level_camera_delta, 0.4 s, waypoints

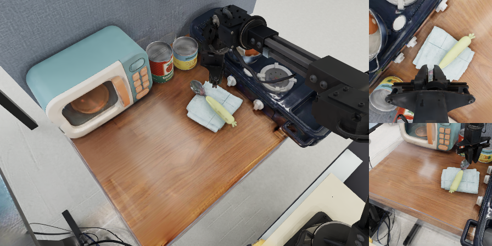R 73 460 355, 2 100 2, -14 3 -99, 14. Camera 545, 1 89 46, 100 -1 0

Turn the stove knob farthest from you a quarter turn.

R495499528501467497499
